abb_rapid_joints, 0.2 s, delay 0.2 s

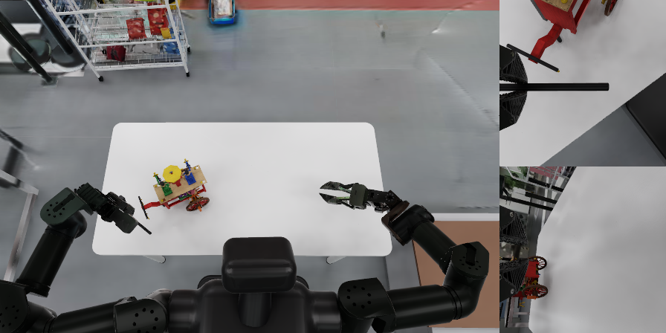R joints -65 -81 100 -94 132 26 -39, 412 -253 152, 29 82 -49, -96 25 -15, 17. L joints -107 102 -113 -112 -11 -26 -76, 304 454 174, 3 -6 -100, -80 59 -6, 9. Camera 29 1 1346, 37 1 -93, 1 -100 -1
T_ROB_R: MoveAbsJ [-65.2,-81.4,100.1,-94.1,132.0,25.5,-38.5], vmax, fine, tool0;
T_ROB_R: g_MoveTo 17.3;
T_ROB_L: MoveAbsJ [-106.8,102.5,-113.4,-112.1,-10.6,-25.8,-75.9], vmax, fine, tool0;
T_ROB_L: g_MoveTo 8.8;

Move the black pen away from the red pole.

T_ROB_R: g_MoveTo 17.2;
T_ROB_L: MoveAbsJ [-98.9,102.0,-111.7,-122.6,-15.8,-22.0,-68.8], vmax, fine, tool0;
T_ROB_L: g_MoveTo 0.0;
